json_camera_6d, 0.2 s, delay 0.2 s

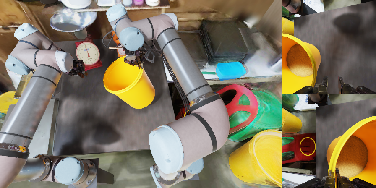R -3 -149 798, 29 50 82, -96 20 22, 5. L -316 -105 807, 44 44 78, -90 29 34, 23. Camera 1800, -1 -54 -84
{"right": {"position": [-0.003, -0.149, 0.798], "rotation": [0.054, 0.844, -0.534, -0.955, 0.199, 0.218], "gripper": 0.005}, "left": {"position": [-0.316, -0.105, 0.807], "rotation": [0.077, 0.851, -0.519, -0.896, 0.288, 0.338], "gripper": 0.023}}

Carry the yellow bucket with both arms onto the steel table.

{"right": {"position": [-0.043, -0.145, 0.799], "rotation": [0.068, 0.843, -0.534, -0.955, 0.210, 0.210], "gripper": 0.000}, "left": {"position": [-0.283, -0.113, 0.826], "rotation": [0.069, 0.842, -0.534, -0.888, 0.296, 0.352], "gripper": 0.018}}
